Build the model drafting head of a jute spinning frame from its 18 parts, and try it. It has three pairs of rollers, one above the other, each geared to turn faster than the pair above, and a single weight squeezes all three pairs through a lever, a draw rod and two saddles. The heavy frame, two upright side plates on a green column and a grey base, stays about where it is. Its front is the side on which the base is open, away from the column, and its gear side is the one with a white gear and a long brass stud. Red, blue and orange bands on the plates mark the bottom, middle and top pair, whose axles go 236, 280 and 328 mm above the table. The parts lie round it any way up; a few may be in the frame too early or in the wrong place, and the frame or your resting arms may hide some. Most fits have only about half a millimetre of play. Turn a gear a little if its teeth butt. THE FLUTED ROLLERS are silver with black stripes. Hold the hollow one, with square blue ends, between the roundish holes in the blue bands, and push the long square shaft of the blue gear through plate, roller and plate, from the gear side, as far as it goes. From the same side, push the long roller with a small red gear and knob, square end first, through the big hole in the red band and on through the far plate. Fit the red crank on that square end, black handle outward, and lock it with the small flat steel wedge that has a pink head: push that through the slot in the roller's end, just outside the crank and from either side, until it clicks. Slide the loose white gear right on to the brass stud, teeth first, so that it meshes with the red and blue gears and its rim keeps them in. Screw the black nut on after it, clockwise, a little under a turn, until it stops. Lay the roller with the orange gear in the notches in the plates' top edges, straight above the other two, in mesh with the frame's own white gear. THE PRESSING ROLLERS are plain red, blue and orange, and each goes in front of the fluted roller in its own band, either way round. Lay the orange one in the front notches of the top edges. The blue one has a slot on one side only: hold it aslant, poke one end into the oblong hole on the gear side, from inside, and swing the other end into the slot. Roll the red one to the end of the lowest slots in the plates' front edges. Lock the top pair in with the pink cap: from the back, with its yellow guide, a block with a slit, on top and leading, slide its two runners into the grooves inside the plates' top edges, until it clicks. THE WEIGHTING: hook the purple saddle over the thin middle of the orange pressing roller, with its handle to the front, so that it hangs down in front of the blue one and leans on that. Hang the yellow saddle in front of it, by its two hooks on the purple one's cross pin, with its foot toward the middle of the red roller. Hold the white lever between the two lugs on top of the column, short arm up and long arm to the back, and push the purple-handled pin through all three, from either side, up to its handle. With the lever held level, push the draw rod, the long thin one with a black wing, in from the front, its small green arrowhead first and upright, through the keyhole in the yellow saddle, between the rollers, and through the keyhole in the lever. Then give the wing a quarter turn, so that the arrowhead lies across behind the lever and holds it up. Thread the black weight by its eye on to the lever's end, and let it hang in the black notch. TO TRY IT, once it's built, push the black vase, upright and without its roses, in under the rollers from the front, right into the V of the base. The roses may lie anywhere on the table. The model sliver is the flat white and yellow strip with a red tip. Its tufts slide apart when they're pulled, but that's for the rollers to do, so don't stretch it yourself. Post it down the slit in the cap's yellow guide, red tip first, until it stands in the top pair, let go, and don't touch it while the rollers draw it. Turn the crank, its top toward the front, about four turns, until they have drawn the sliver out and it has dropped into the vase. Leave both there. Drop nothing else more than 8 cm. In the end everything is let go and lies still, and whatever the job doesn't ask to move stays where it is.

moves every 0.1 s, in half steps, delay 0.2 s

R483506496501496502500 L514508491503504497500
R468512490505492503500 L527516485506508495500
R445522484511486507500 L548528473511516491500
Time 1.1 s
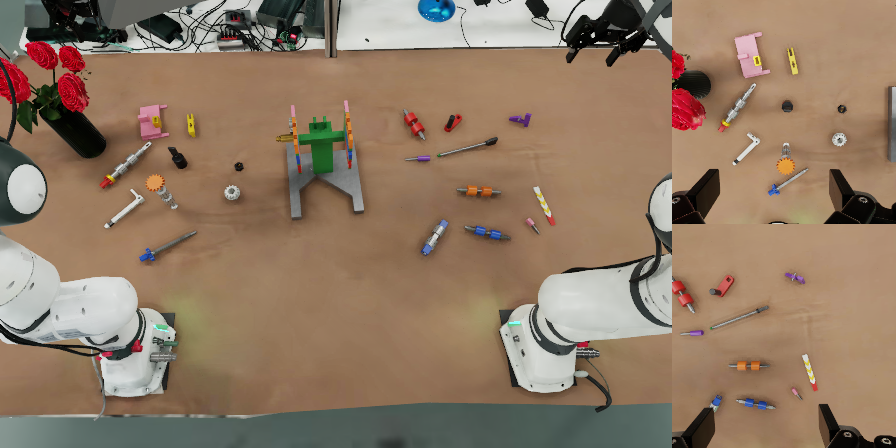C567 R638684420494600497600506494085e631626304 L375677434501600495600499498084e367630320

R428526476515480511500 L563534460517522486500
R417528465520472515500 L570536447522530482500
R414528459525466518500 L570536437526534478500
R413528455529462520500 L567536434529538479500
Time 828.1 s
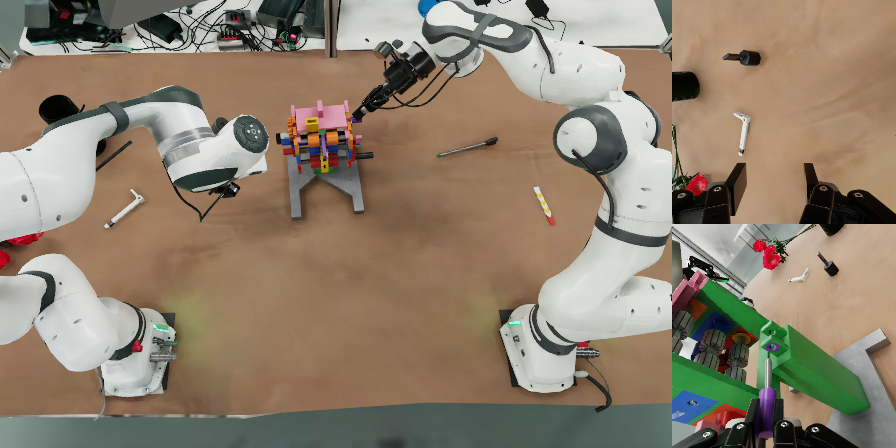C567 R512732424424543452494570571015e621662360 L414731375452586516575550457047e363626291

R492506506 L410532507479508478500
R492504506 L410532507481508477500
R491506508 L410532507482508476500
R491504508 L437524506489506481500
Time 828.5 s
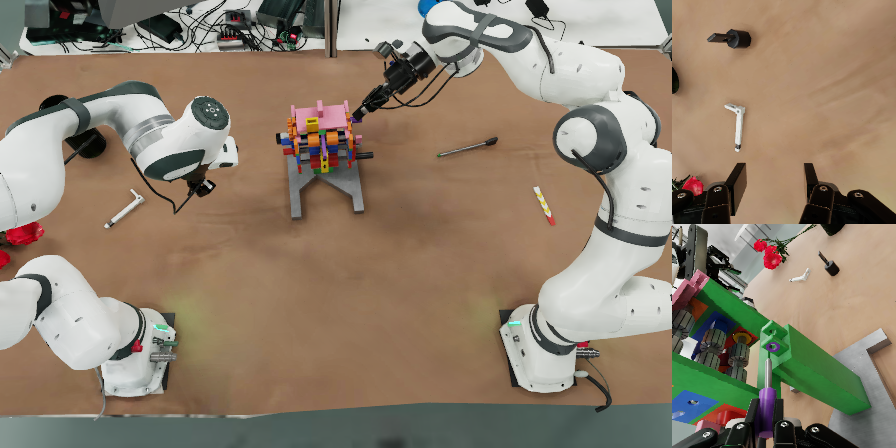C567 R512732424424543451493570571015e621662360 L400736376459591505577538448047e356627289

R492502506 L440526506493506480500
R495500504 L437528506495508478500
R495500504 L425534507494508477500
R496500501 L438526507496506480500
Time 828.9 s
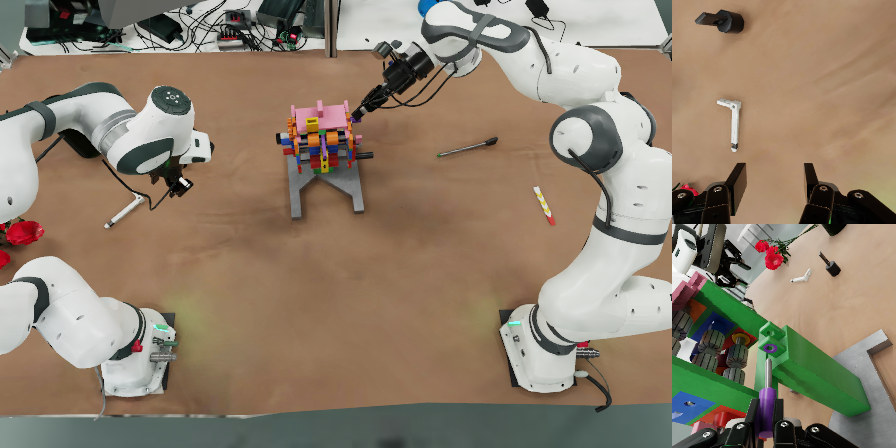C567 R512733425424542450493570571015e621664361 L389740377466594499578527443047e352628286

R496500501 L435526510497506481500
R496500501 L434528511500508482500
R496500501 L422534513499510480500
R496500501 L436528511502508483500
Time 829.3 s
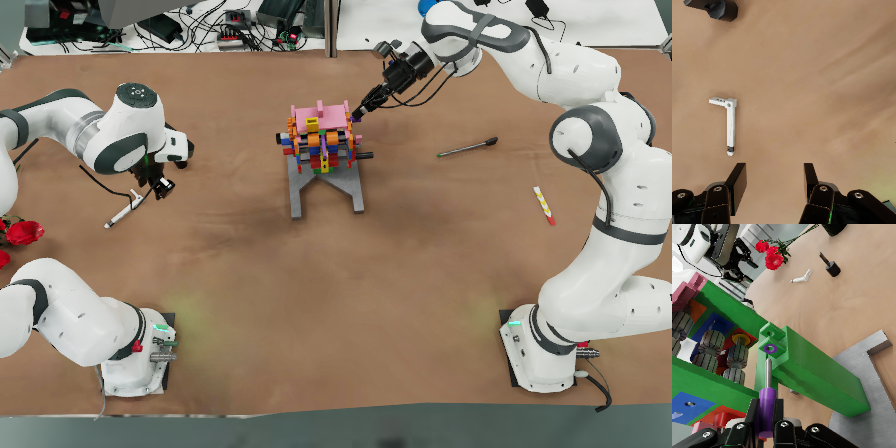C567 R512733425424542450493570571015e620664361 L379744378474596494578517440047e348629284

R496502501 L431530514504508486500
R497502503 L429532515507508486500
L418538517507510486500
L433530514507508489500
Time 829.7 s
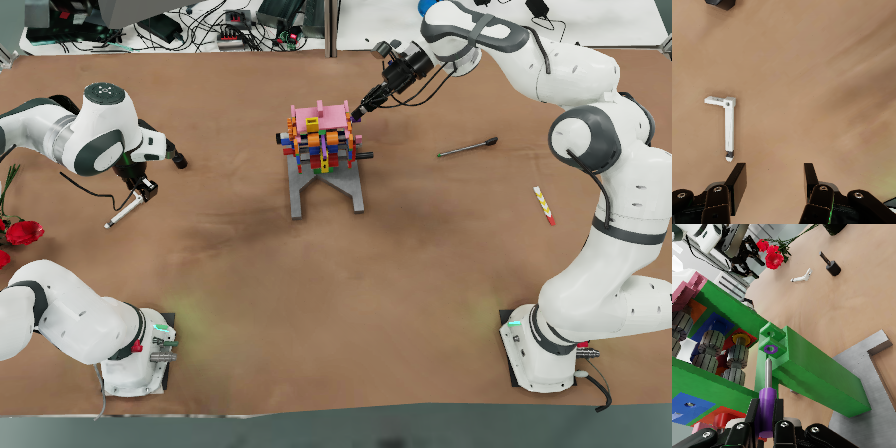C567 R511733425424542450492570571015e620664361 L370749379483598491578508438047e346629283

L431534514508508488500
L429540515508510488500
L419548518510510487500
L433540514508508491500
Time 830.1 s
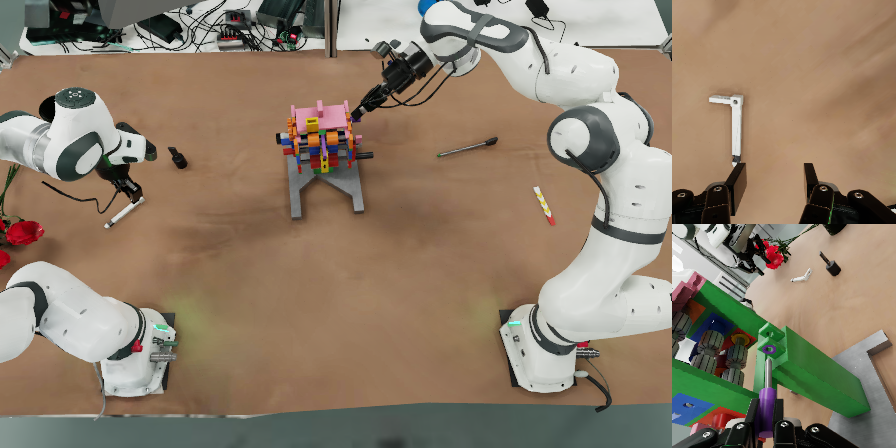C567 R511733425424542450492571570015e620664361 L360754380490599492576502436047e344630282

L432548515509508492500
L429554518511510494500
L424560519511510494500
L436550514509508498500
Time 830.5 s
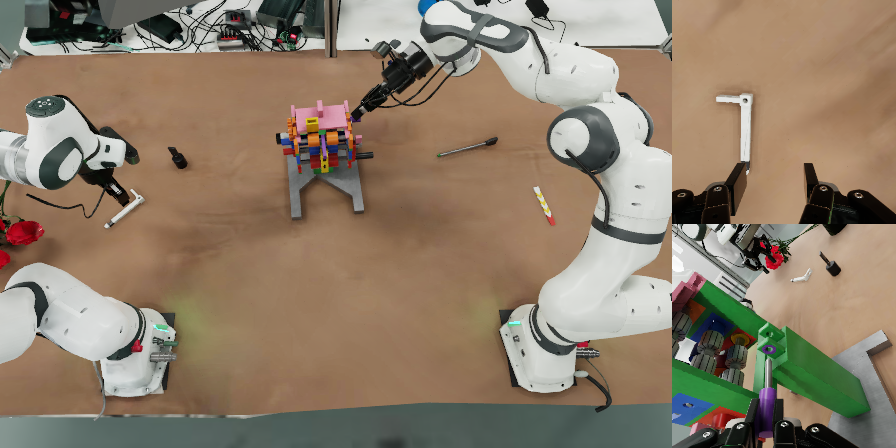C567 R511733425424542450492571570015e620664361 L352760381499600495574498433047e343630283

L443550513507506499500
L455546511508506501500
L461544512508506501500
L466542510507506499500
